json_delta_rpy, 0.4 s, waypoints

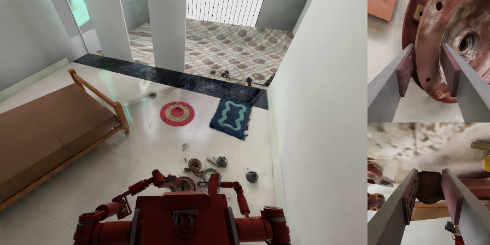R 392 -158 25, 25 79 -56, -96 29 0, 24. L 357 57 51, 0 -38 -92, 1 -92 38, 27. Camera -102 21 1324, 67 -4 -74, -3 -100 2

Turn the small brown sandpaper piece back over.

{"right": {"position": {"x": -0.3, "y": 0.6, "z": -4.4}, "rotation": {"roll": 2.9, "pitch": -0.9, "yaw": -0.5}, "grip": 0.20}, "left": {"position": {"x": 0.1, "y": 0.1, "z": -0.2}, "grip": 0.00}}
